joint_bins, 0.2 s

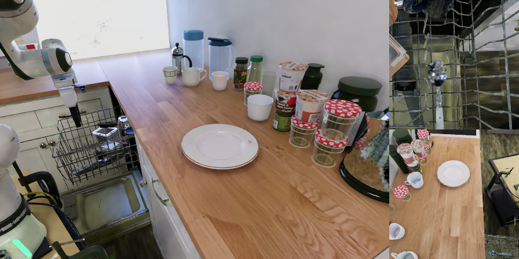R joints 33 17 17 -124 -16 128 128, 342 381 -40, -6 -20 -98, -35 -92 21, 82. Camera 65 -608 445, 61 60 -52, 69 -72 -2

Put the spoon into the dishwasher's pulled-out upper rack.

129 128 127 128 128 128 128 255
